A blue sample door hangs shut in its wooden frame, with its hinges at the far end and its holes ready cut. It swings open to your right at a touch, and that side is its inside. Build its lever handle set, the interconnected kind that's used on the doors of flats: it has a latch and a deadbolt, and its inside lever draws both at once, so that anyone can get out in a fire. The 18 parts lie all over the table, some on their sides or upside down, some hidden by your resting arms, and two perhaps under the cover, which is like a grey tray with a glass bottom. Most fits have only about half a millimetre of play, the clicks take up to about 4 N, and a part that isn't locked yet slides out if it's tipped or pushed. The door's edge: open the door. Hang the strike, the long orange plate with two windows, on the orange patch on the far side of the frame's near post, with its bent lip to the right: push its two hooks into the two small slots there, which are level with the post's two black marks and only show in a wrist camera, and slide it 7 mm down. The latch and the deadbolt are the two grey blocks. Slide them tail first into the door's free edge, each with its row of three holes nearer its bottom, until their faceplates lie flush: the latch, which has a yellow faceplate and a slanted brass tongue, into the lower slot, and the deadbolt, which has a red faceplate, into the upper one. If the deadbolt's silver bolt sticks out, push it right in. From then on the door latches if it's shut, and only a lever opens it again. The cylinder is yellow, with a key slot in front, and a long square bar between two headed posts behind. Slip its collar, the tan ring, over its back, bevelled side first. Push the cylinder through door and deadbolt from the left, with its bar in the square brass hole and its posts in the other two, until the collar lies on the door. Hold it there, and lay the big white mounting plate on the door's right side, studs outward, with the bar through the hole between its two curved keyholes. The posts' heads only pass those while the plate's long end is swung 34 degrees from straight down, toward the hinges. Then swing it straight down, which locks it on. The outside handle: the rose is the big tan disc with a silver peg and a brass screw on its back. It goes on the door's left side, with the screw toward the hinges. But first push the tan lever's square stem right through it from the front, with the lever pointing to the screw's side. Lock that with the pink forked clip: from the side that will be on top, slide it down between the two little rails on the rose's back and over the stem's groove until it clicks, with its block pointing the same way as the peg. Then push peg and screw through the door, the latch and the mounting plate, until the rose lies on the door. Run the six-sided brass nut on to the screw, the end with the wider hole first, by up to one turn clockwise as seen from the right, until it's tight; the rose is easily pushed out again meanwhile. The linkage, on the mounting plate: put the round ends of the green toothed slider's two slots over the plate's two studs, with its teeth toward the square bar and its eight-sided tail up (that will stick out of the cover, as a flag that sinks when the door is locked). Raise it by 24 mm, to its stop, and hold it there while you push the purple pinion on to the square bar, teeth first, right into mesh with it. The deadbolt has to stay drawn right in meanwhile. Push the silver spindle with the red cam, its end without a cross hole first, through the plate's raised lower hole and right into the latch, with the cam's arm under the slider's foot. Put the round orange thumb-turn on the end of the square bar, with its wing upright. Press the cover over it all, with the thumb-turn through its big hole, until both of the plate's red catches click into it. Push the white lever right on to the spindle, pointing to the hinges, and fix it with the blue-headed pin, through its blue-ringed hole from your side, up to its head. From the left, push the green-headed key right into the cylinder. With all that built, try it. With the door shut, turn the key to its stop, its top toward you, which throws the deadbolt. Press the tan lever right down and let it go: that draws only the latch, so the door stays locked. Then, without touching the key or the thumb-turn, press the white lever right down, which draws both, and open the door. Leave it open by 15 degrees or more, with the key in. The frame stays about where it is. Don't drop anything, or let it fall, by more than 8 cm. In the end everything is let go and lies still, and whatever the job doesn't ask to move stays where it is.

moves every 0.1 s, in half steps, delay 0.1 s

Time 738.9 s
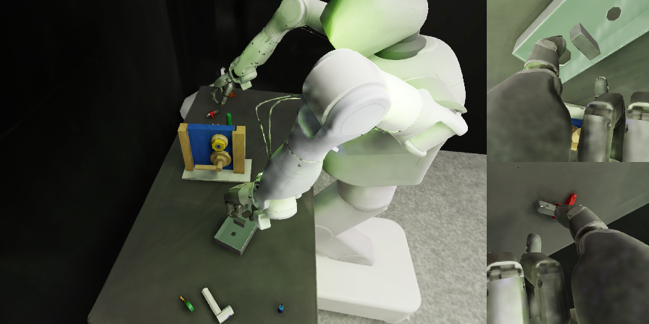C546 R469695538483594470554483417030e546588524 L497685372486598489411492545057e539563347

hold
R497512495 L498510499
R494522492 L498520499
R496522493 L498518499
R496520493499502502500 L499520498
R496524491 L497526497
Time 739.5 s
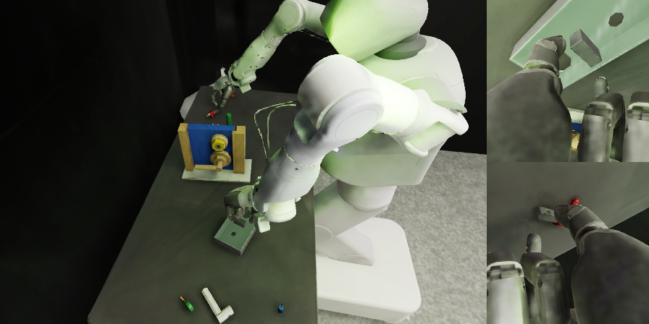C546 R468699537482594470554484417030e545591523 L496689372486598489411492545057e537565348

R498518493 L499518498
R497514495 L498514499499498502500
R495514495 L496516499
R499510496500500500488 L498516499
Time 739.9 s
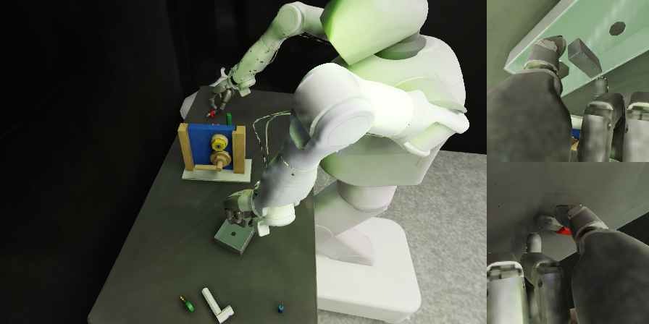C546 R467703536482594470554484417030e544594522 L496693371485598489411492544057e536569348

R501504498500500500488 L499514498
R500504500500500500491 L498508499
R500500500 L500500500
R500500500 L500500500
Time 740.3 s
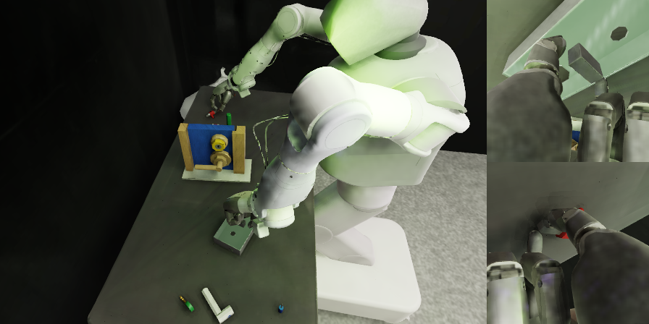C546 R467704535482594470554484417018e544596521 L496694371485598489411491544057e535570348

L500506500
hold
hold
hold
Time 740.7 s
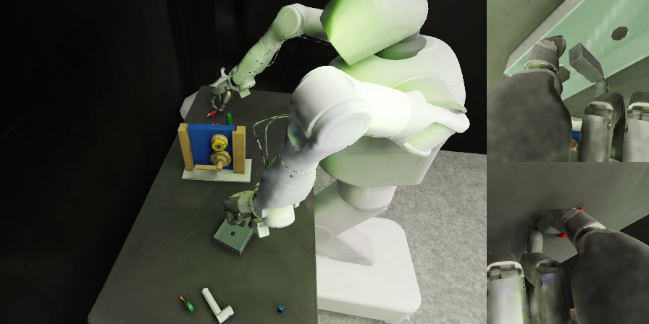C546 R467704535481594470554485417017e544596521 L496694371485598489411492544057e535570348

L496500499500500500492
R500502500 L494500500501502502492
L496502501501502502492
hold
R500500500500500500484 L500502500500500500460
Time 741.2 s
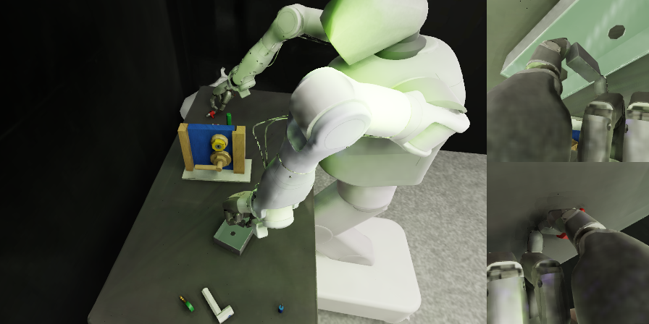C546 R467704535482594470554484417017e544596521 L495694371484598489411491545048e535570348

R500500500500500500484 L500500500500500500460
R500500500500500500495 L500500500500500500465
R500500500500500500495 L500500500500500500465
R500500500500500500495 L500500500500500500465
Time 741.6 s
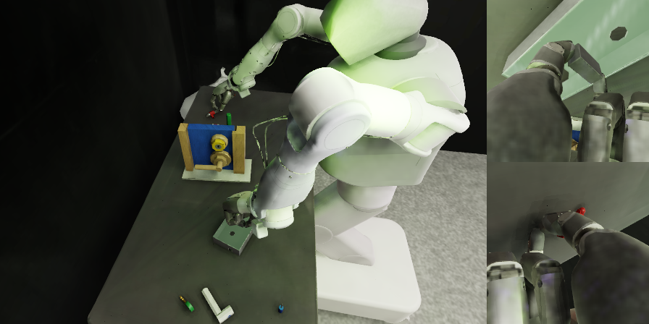C546 R467704535482594470554484417008e544595521 L495694371484598489411491545039e535570348

R501488498 L500488500
R501476498 L500476500
R497480503 L498482499
R499480504 L500486500
R502476501 L500482500
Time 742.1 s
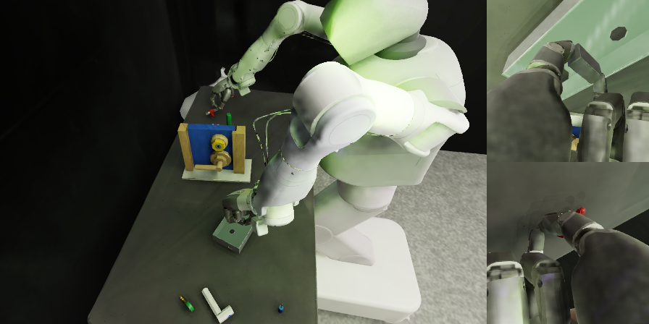C546 R467700535481594470554484417008e544592522 L495691371484598489411491545039e536568348

R500470500 L498480499e513484489
R499480502 L500488500e509490490
R499490502 L500496500
R501494502
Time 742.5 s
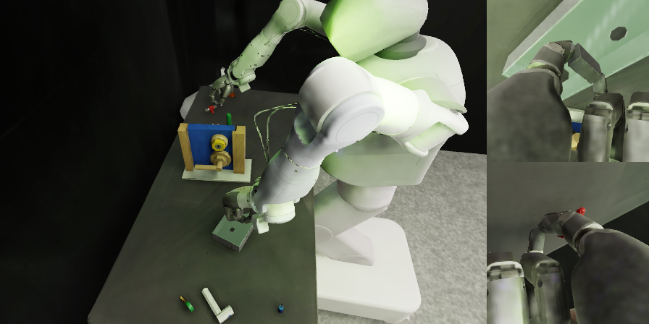C546 R467696535481594470554484417007e545588522 L495688371484598489411491545039e538565347

R499492502
R499492502
R500492500
R502492501
